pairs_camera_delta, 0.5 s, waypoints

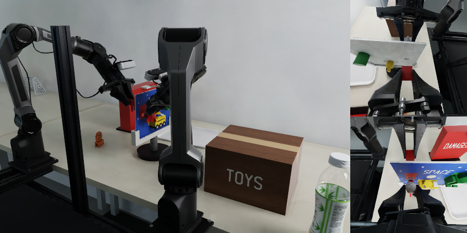R -75 -23 997, -59 54 60, 56 -26 79, 27. L -162 -55 1045, 59 80 -13, -53 26 -80, 23. Camera 491, 0 -95 -31

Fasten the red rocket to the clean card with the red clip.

R: position x=+0 y=+0 z=+0 rotation rx=-0.1 ry=+0.1 rz=+0.1 grip=-27 | L: position x=+15 y=-5 z=-10 rotation rx=-0.9 ry=+2.0 rz=-1.8 grip=-23
